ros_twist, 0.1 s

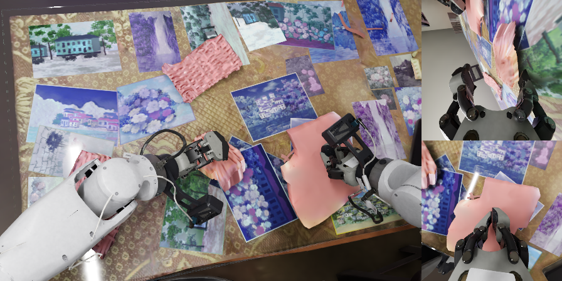R 381 -222 44, 50 35 -79, 58 -82 0, 0. L 378 36 51, 37 -78 -50, -22 45 -87, 95. Camera 155 185 853, 30 -18 -94, -4 -98 18

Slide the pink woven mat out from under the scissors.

right_twist: {linear: {x: 0.000, y: 0.000, z: 0.000}, angular: {x: 0.00, y: 0.00, z: 0.00}}
right_gripper: {position: 0.000}
left_twist: {linear: {x: -0.035, y: 0.076, z: -0.011}, angular: {x: 0.14, y: 0.07, z: 0.01}}
left_gripper: {position: 0.104}
